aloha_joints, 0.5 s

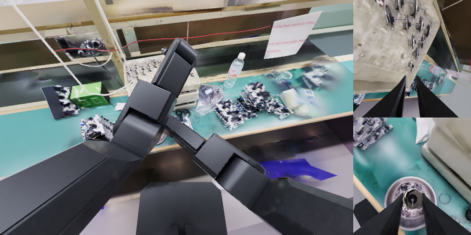R joints -23 -9 48 -61 -9 11 53, 508 157 52, 28 41 -87, 84 -54 1, 39. L joints 44 13 -23 65 58 70 -39, 704 -27 233, 50 -28 -82, 60 -57 57, 21. Torso joints 12. Base. Camera 219 24 647, 50 1 -87, 0 -100 -1
[0.767, 0.223, -0.402, 1.133, 1.009, 1.220, -0.678, 0.21, -0.400, -0.151, 0.835, -1.058, -0.158, 0.196, 0.923, 0.39, 0.012, 0.000, 0.000, 0.000]

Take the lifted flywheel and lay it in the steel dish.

[0.778, 0.230, -0.393, 1.121, 1.009, 1.219, -0.677, 0.22, -0.400, -0.151, 0.836, -1.058, -0.171, 0.190, 0.922, 0.28, 0.012, 0.000, 0.000, 0.000]
